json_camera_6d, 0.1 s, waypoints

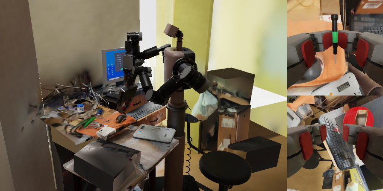R -120 -68 2147, 1 98 21, -48 -18 86, 46. L -168 125 1995, -26 71 65, 70 -33 64, 13. Camera 919, 0 -94 -34
{"right": {"position": [-0.120, -0.068, 2.147], "rotation": [-0.878, 0.106, -0.468, -0.479, -0.182, 0.858], "gripper": 0.046}, "left": {"position": [-0.168, 0.125, 1.995], "rotation": [-0.670, -0.620, 0.407, 0.695, -0.333, 0.637], "gripper": 0.013}}

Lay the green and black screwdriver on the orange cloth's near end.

{"right": {"position": [-0.109, -0.061, 2.141], "rotation": [-0.883, 0.130, -0.451, -0.467, -0.163, 0.869], "gripper": 0.043}, "left": {"position": [-0.167, 0.127, 1.996], "rotation": [-0.674, -0.616, 0.408, 0.693, -0.336, 0.638], "gripper": 0.013}}
